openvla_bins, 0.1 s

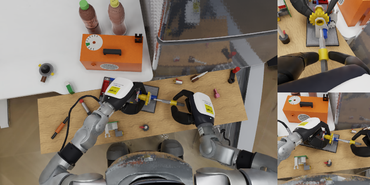R 137 40 820, -72 -14 68, 27 -96 10, 18, tips -19 104 186, -18 136 193, -18 100 111, -38 101 107, -57 106 101. L 19 21 826, 77 19 61, 18 -98 9, 21, tips 10 104 188, 12 140 194, 12 102 112, 31 108 109, 49 113 101. Camera 891, 0 -21 -98

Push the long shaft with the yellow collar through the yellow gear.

127 128 128 130 128 128 0 128 128 128 128 128 128 128 128 128 128 128 128 128 128 128 128 128 128 128 128 128 0 128 128 128 128 128 128 128 128 128 128 128 128 128 128 128
